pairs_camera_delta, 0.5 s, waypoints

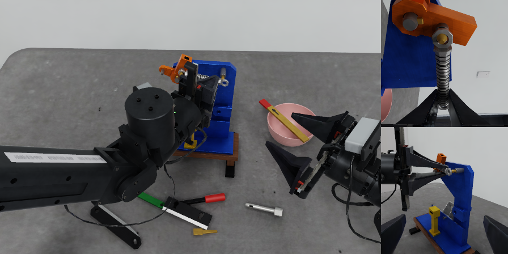R 155 9 541, -75 -49 44, 66 -55 51, 79. L 42 -77 583, 54 -61 58, 6 -66 -75, 10. Camera 618, 0 -67 -74

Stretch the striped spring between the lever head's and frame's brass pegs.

R: position x=+0 y=+0 z=+0 rotation rx=+0.1 ry=+0.0 rz=+0.1 grip=+1 | L: position x=-3 y=-2 z=+1 rotation rx=+0.1 ry=-1.4 rz=-1.6 grip=-10
